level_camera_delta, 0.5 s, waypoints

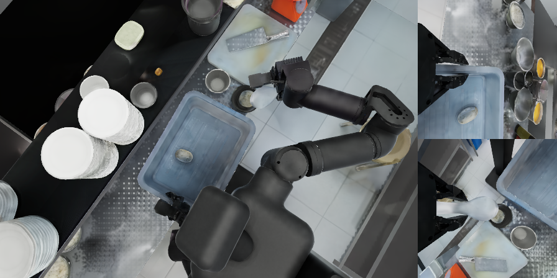R 296 1007 347, 16 99 3, -14 0 99, 45. L -191 1143 -114, -51 81 28, 48 0 88, 30. Camera 1260, 0 99 14, 100 0 0

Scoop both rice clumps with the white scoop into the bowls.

R405501435496477512455 L500500500500500500470
